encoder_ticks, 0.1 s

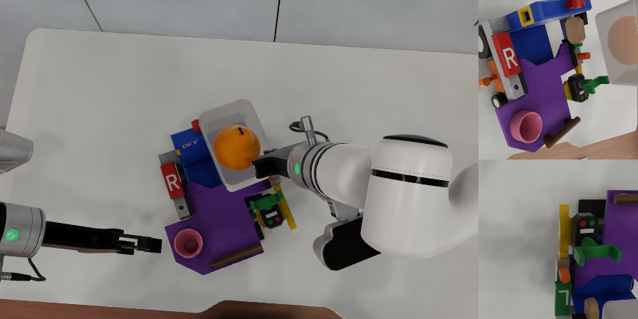R joints 73 82 -116 -107 -111 -91 62, 363 -24 290, 36 26 -89, -39 91 11, 2. L joints -15 -75 76 106 70 100 -215, 229 157 301, -2 -71 -71, -2 -71 71, 59. Camera 160 18 920, 30 1 -95, 2 -100 0
2884,2982,728,830,784,1014,2757,2,1872,1200,2908,3259,2844,3181,-402,59

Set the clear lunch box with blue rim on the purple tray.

2923,3052,715,796,746,987,2809,0,1872,1200,2908,3259,2844,3181,-402,61
